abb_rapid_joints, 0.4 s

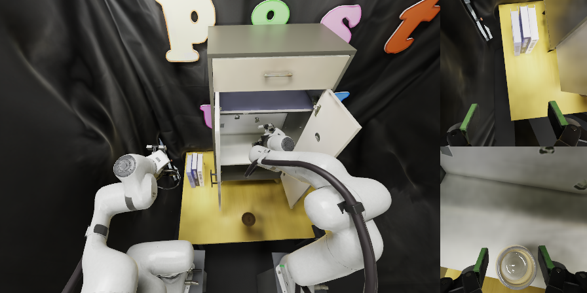R joints 13 5 4 -134 32 182 -30, 648 -160 484, 65 18 -73, 28 -96 1, 69. L joints 5 -63 6 -161 0 125 10, 344 355 601, 46 -1 -89, 0 -100 2, 91. Camera -92 64 1339, 64 3 -77, 3 -100 -1
T_ROB_R: MoveAbsJ [13.2,5.3,3.7,-133.6,31.7,181.8,-29.9], vmax, fine, tool0;
T_ROB_R: g_MoveTo 68.8;
T_ROB_L: MoveAbsJ [5.2,-62.9,5.6,-161.3,0.3,125.3,10.4], vmax, fine, tool0;
T_ROB_L: g_MoveTo 90.8;

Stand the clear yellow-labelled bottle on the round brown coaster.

T_ROB_R: MoveAbsJ [12.0,5.3,4.9,-133.4,33.5,181.8,-31.2], vmax, fine, tool0;
T_ROB_R: g_MoveTo 8.0;
